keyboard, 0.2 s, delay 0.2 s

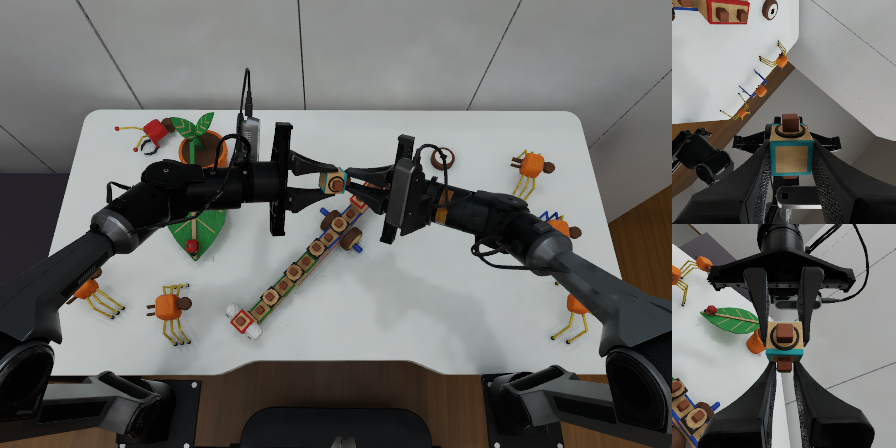R 31 577 307, -90 21 39, 11 -75 66, 15. L -9 563 301, 93 31 19, 11 -73 67, 31. Camera 854, 1 93 38, 100 -1 0

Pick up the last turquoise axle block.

R> f1 s1 z13 L> d1 r2 w1 x31
